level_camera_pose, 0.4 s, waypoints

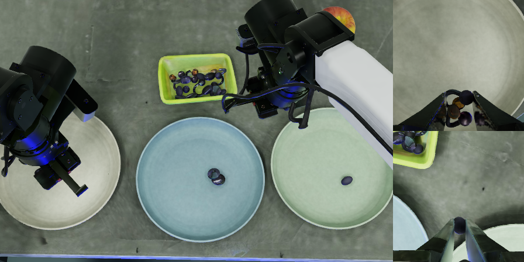R 119 790 326, -7 99 11, 95 3 32, 8. L -201 785 228, -1 100 -2, 68 0 -73, 22. Camera 866, 1 94 34, 100 -1 0
R530697331493599511595503532008 L450696307499600498568500427022

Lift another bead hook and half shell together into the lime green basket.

R511704344489598516591504542000 L450696307499600498568499427015
